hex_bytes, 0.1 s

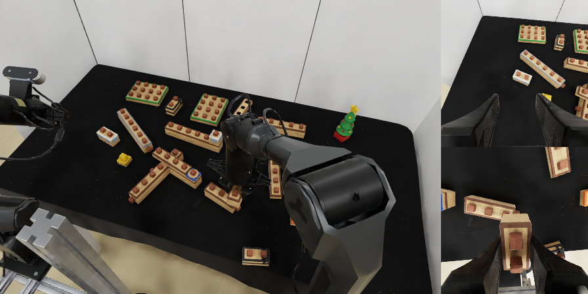R 41 621 376, 1 100 1, 93 0 -38, 31. L -398 512 521, 10 74 66, 99 0 -14, 48. Camera 736, 0 77 63, 100 0 0

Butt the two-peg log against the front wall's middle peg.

7B57838607F27F386EFFF800800800800800800864
